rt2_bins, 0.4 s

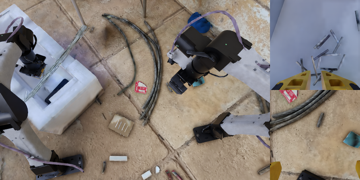R 210 -223 211, 14 9 -99, 53 -85 0, 94. L 429 386 99, 2 23 -97, 89 -45 -9, 12. Camera -3 -1 796, 33 -4 -94, -21 -98 -3

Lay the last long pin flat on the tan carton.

0 128 128 128 128 128 128 1 128 128 128 128 128 128 225
